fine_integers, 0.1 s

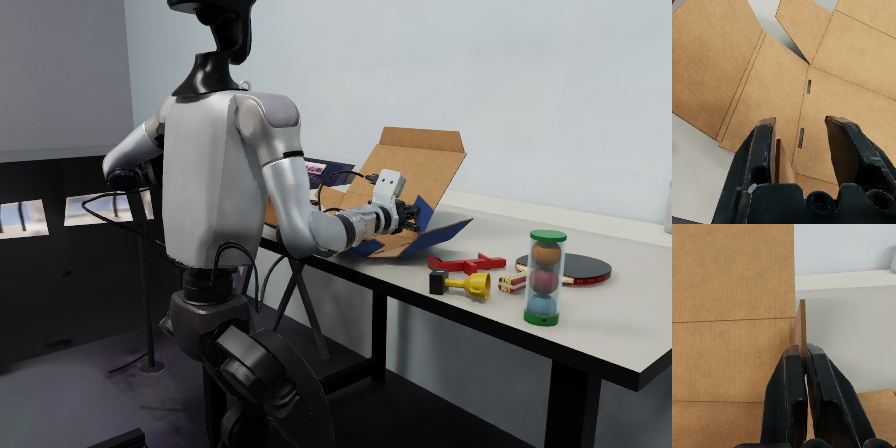R 359 -122 76, 99 12 -2, 12 -99 -6, 2. L 219 185 87, 88 3 -48, 21 -92 32, 29. Camera -491 -902 317, 62 75 -23, 77 -64 0
35924,-12171,7621,-21554,-627,-21045,245,21897,18530,8682,25100,5232,14915,2936

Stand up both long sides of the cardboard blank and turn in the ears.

35922,-12165,7619,-21567,-635,-21031,0,25457,19457,10312,25324,4607,14636,2978
